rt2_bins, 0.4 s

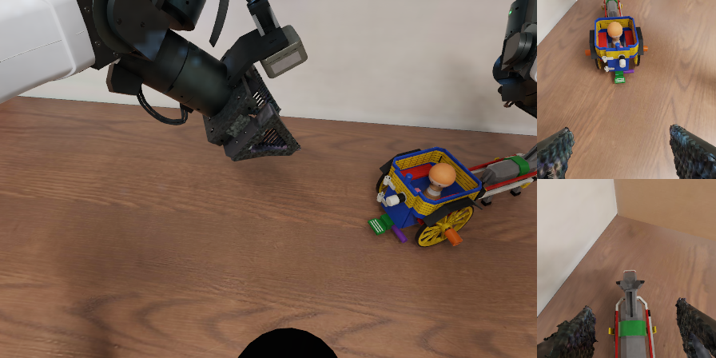R 541 -454 232, 38 -76 -53, -89 -46 2, 56. L 324 15 304, 25 -73 -64, -94 -33 0, 68. Camera -25 2 567, 70 4 -71, 9 -100 3

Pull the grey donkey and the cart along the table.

0 128 129 128 128 127 128 98 128 128 128 128 128 128 64
